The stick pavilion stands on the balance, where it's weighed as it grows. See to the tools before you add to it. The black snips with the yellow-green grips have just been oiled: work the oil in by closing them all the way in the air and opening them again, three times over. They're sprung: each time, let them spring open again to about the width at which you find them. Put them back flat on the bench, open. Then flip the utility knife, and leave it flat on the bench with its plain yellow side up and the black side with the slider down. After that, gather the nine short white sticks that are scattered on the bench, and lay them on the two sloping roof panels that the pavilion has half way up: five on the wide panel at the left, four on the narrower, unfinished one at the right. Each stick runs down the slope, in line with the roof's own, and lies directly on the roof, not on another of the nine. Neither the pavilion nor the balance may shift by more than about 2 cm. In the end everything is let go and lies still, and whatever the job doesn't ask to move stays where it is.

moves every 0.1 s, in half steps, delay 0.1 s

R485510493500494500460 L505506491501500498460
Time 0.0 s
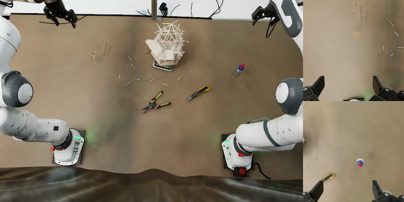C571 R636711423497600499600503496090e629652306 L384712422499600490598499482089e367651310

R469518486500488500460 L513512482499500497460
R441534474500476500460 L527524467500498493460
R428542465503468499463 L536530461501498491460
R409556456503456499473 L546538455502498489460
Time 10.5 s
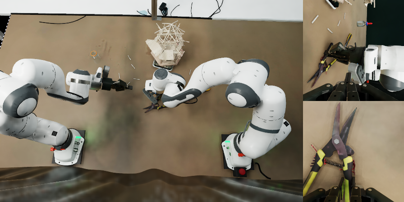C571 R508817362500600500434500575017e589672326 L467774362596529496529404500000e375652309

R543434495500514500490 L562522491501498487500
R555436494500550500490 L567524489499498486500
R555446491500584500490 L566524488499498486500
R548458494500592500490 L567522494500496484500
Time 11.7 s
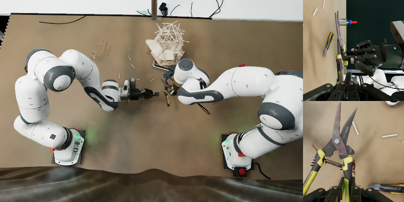C571 R536793362500600500583500556017e608654302 L509786357600501501501400500000e395674341

R541474494500560500490 L545506506
R530482497500538500490 L528502508
R522486499500520500490 L517500506
R508494498500510500490 L506502501
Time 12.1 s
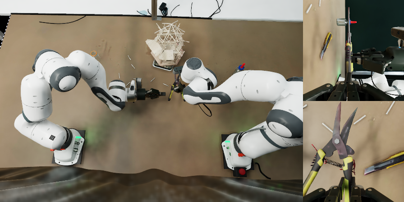C571 R543789361500600500597500522017e612651296 L517787358600500501500400500000e399678343

R502496497
R499496497
R498496499
R498496499
R498496499
hold
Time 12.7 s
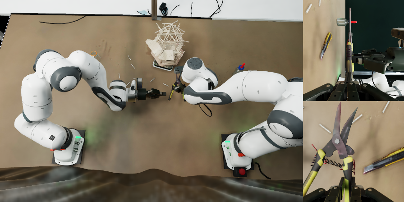C571 R544788361500600500598500518017e613651295 L518787358600500501500400500000e399679343

hold
hold
hold
L513500501
L527500502
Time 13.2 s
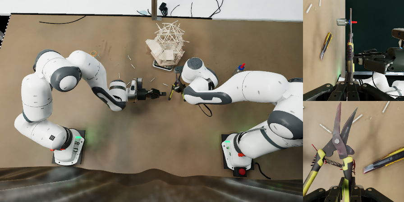C571 R544788361500600500598500518017e613651295 L518787358600500502500400500000e399679343

L558500498
L577502493
L576502490
L562502494
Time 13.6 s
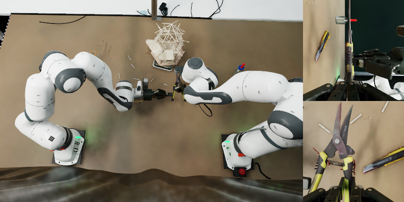C571 R544788361501600500598499518017e613651294 L529787357600500501500400501000e404682343

L535500500
L521500504
L510500503
R496498500 L508500502
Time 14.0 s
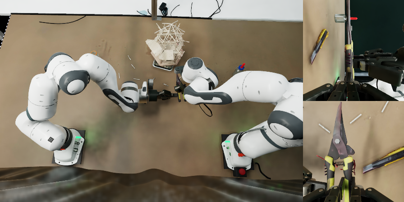C571 R545788361501600500598499518016e613651294 L535787356600500501500400501000e407684342

R496498500 L473500509
R496498500 L438500516
L416498515
R504502500 L421492506
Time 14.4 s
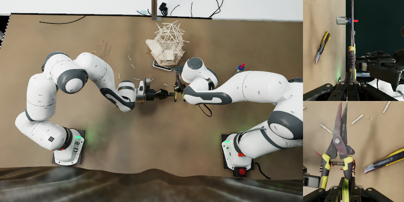C571 R544788361500600500598500518016e613651294 L527788359600501502501400501000e404683343

R503502502 L456492495
L479494492
L508498498
L525498501
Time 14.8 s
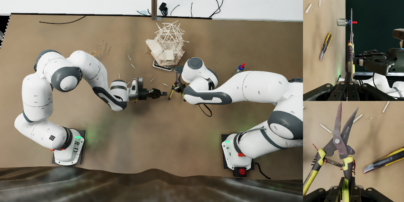C571 R544788361500600500598500518016e613651294 L519787359600500502500400501000e400679343

L553500497
L568502492
L567502489
R495498497 L558500493
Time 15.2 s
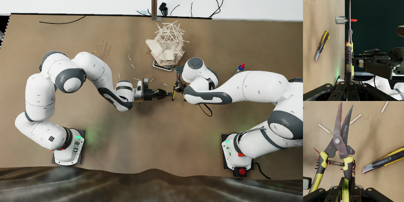C571 R545788361501600500598499518016e613651294 L529787357600500501500400501000e404682343

R495498497 L538502500
L524502503
L510502503
R494498499 L507500504
